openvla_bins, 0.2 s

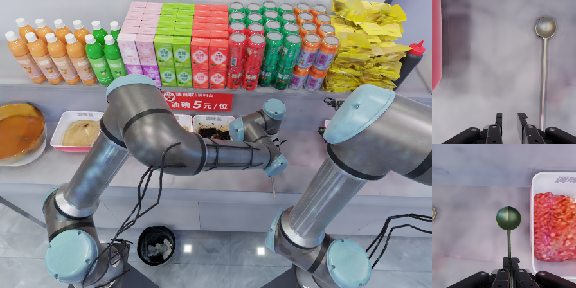R 459 -17 1095, -3 44 90, 100 1 3, 5. L 183 62 1122, -3 58 81, 100 3 1, 23. Camera 1052, 3 -56 -83

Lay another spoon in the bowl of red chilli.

138 127 130 125 128 128 0 137 131 131 131 128 128 68
